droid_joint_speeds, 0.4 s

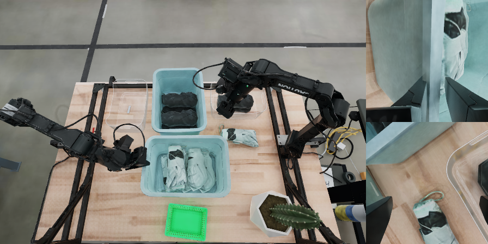R joints -29 93 85 -68 -8 4, 148 -157 189, 0 31 -95, 84 -51 -17, 80. L joints -24 65 47 -30 -16 -108, -88 159 174, 0 -70 -72, 0 -72 70, 15. Camera -260 7 934, 41 1 -91, 0 -100 -1

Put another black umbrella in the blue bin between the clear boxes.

[-0.47, -0.10, -0.27, 0.14, -0.13, -0.93, 0.00, 0.00, 0.00, 0.00, 0.00, 0.00, 0.00, 1.00]
